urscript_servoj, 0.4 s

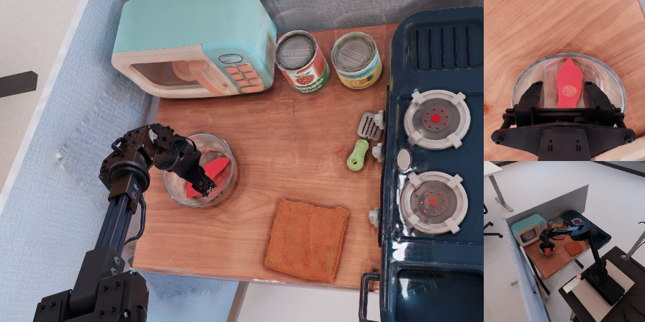R joints 20 25 8 1 58 52, 332 118 40, -3 -1 -100, 56 83 -2, 48. Camera 148 -256 740, 27 38 -88, 10 -92 -37
servoj([0.3475, 0.4334, 0.1309, 0.0182, 1.0197, 0.9103])
rq_move(39)

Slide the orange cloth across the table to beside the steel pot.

servoj([0.1832, 0.1479, 0.3399, 0.0196, 1.0615, 0.6555])
rq_move(0)
